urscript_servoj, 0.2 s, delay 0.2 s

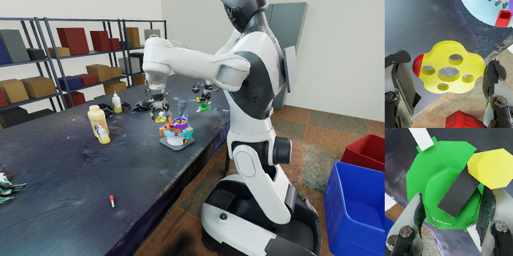R joints 50 -53 -78 -110 17 -10 24, 376 -244 148, 11 25 -96, 79 -61 -7, 53. L joints -27 -44 33 -101 -11 0 -68, 404 231 213, 0 0 -100, -75 -66 0, 68. Camera -279 985 684, 46 -75 -47, -85 -53 0
servoj([0.8651, -0.9297, -1.3541, -1.9275, 0.2892, -0.1775, 0.4132]) # right
rq_move(142) # right
servoj([-0.4728, -0.7631, 0.5730, -1.7652, -0.1845, -0.0052, -1.1795]) # left
rq_move(111) # left

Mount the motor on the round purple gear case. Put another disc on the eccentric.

servoj([0.8807, -0.9094, -1.3256, -1.9315, 0.1848, -0.2763, 0.4001]) # right
rq_move(229) # right
servoj([-0.4636, -0.8872, 0.5230, -1.7568, -0.2437, 0.0868, -1.1919]) # left
rq_move(198) # left
